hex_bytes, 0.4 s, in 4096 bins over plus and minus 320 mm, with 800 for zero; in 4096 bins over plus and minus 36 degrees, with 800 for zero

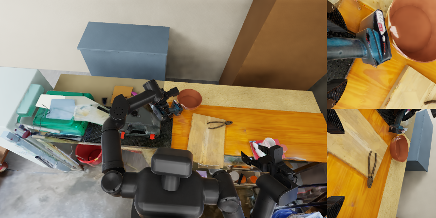R 499 1006 358, -27 59 76, 94 1 33, 105. L 71 1163 685, 37 93 4, 34 -10 -94, 86. Camera 1239, 2 85 52, 100 -2 0

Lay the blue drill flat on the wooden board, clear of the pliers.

8008008008008008000008068027F77FF7FF7FABA9
